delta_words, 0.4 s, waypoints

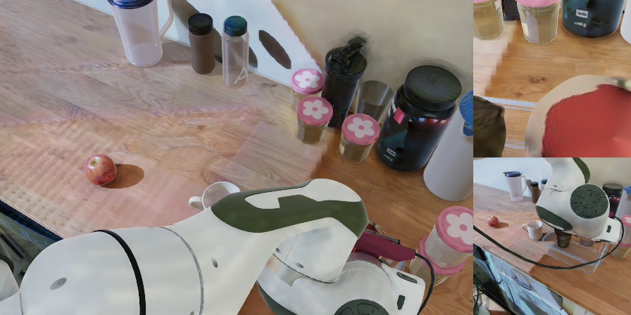R 221 779 351, 23 76 61, 93 0 -36, 71. Camera 882, 0 81 59, 100 0 0

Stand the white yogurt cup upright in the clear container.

R down 40 away 5 tipaway 0 close 5
